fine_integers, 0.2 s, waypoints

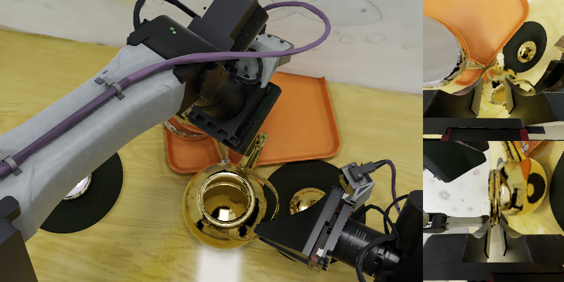R 209 -89 111, 40 89 -22, -10 -19 -98, 19. L 338 -37 115, 15 -41 -90, -56 -79 27, 44. Camera 100 -23 699, 37 4 -93, 10 -100 0
20874,-8892,11094,-17575,3893,-2885,1857,33785,-3688,11494,26434,-7670,3728,4403

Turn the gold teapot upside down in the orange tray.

20501,-8682,11169,-17376,3716,-2794,0,33339,-4711,10493,26304,-7710,3634,4418
